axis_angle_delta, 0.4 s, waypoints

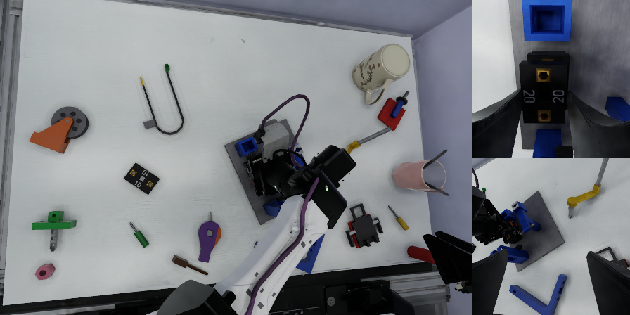R 198 -297 267, 91 18 -38, -3 -86 -50, 82. L 341 -14 64, 45 21 -87, 41 -91 -1, 46. Camera 297 199 700, 12 -23 -97, -2 -97 23

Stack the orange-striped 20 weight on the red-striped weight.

right position: 0.0 0.0 0.0; rotation: 0.16 -0.33 0.93 0.1
left position: 0.4 0.0 0.8; rotation: -0.25 -0.94 0.25 1.4; gripper: 0.1
